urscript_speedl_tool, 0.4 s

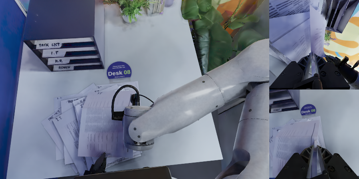R -10 688 169, -7 93 36, 100 8 -1, 9. L -107 749 21, 28 30 91, -18 -92 35, 9. Camera 853, 0 93 36, 100 0 0

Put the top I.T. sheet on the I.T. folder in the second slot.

speedl(in_tool([0.077, -0.091, -0.009, 0.06, 0.08, -0.08]), a=5) # right
rq_move(255) # right
speedl(in_tool([0.073, 0.098, 0.012, 0.04, 0.19, 0.22]), a=5) # left
rq_move(255) # left
